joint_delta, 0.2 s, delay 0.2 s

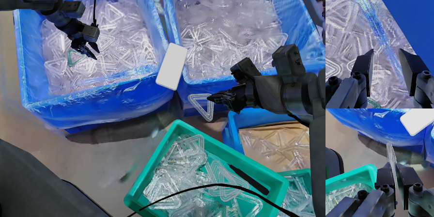R joints -98 -48 54 88 89 -16 -70, 456 -150 606, -9 65 -76, 96 -16 -25, 6. L joints 109 29 -56 -101 -58 29 42, 459 303 394, 15 -27 -95, -92 -39 -3, 29. Camera 159 -218 1208, 31 23 -92, 59 -80 0

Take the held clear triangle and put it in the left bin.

R476520532577637460674494 L423440504450464503483501
